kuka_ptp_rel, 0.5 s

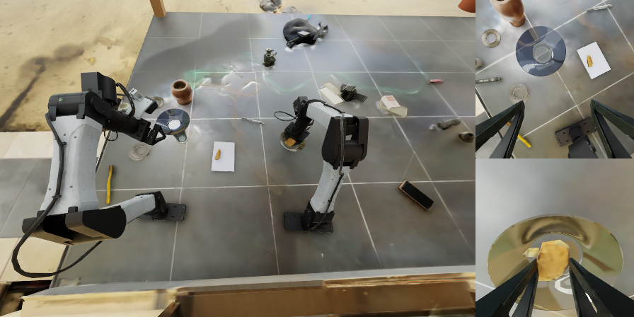R joints 6 122 90 -58 0 45, 394 -267 25, 0 0 -100, -62 -78 0, 46. L joints 12 66 80 -81 15 31, 234 316 261, 42 -18 -89, -38 -92 1, 98. Camera -95 1 750, 45 1 -89, 7 -100 3

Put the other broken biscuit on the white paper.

R: PTP_REL {A1 6.27, A2 -3.64, A3 3.32, A4 -7.24, A5 -0.20, A6 1.18}
R: GRIP(42.0)
L: GRIP(98.0)
